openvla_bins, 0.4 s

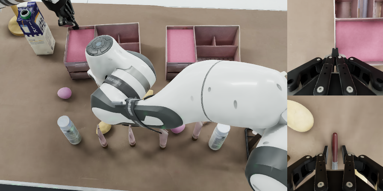R -61 53 955, 12 51 85, -1 -86 51, 33. L -251 -254 1027, 30 47 83, 3 86 -50, 3. Camera 863, -4 -50 -86

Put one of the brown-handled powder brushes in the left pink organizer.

128 129 128 128 128 128 88 128 128 128 128 128 128 0
